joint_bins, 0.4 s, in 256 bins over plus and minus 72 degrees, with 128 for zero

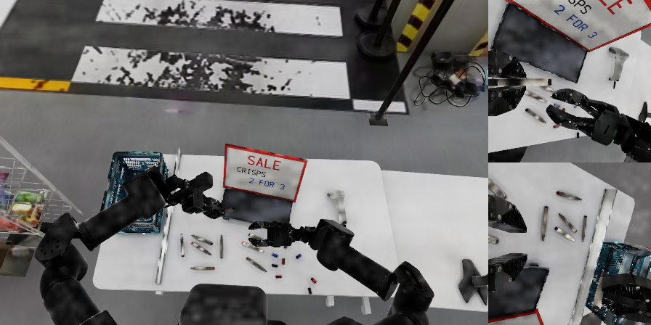R joints -44 -57 76 -101 -18 3 29, 410 -74 140, 19 73 -65, 96 0 29, 29. L joints -69 46 -77 -98 44 40 -46, 461 48 229, -3 -65 -76, -99 -11 13, 10. Camera 35 -28 1380, 48 0 -88, 2 -100 2

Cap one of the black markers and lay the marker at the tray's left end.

131 136 125 137 108 154 122 79 141 101 156 159 160 169 181 16
